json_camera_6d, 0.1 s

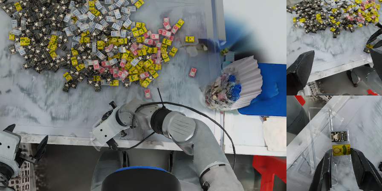R -106 82 1051, -49 23 84, -58 -80 -12, 26. L -281 94 876, 29 -65 71, 94 33 -8, 82. Camera 1076, 0 -18 -98
{"right": {"position": [-0.106, 0.082, 1.051], "rotation": [-0.645, 0.548, -0.533, -0.583, -0.803, -0.121], "gripper": 0.026}, "left": {"position": [-0.281, 0.094, 0.876], "rotation": [0.183, -0.686, -0.704, 0.939, 0.334, -0.081], "gripper": 0.082}}

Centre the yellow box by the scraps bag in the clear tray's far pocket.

{"right": {"position": [-0.110, 0.084, 1.054], "rotation": [-0.644, 0.552, -0.529, -0.584, -0.802, -0.126], "gripper": 0.016}, "left": {"position": [-0.281, 0.094, 0.876], "rotation": [0.183, -0.685, -0.705, 0.939, 0.335, -0.082], "gripper": 0.082}}
